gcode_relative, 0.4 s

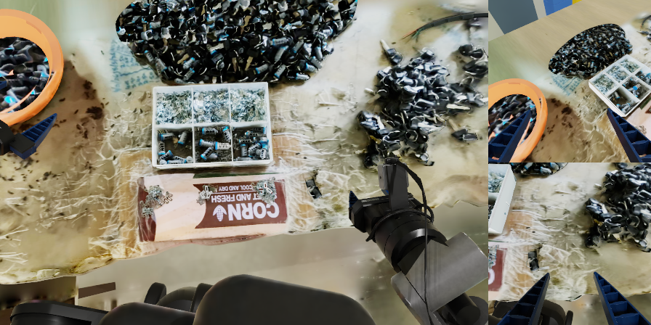R 329 -197 83, 52 20 -83, 34 -94 -1, 59. L 336 422 240, 74 -28 -61, -36 -93 -1, 101. Camera 162 16 942, 21 4 -98, 20 -98 0

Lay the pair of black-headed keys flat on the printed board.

T1 G91 G1 X0.2 Y22.9 Z-8.0 A-1.3 B3.3 C1.1 S50.5
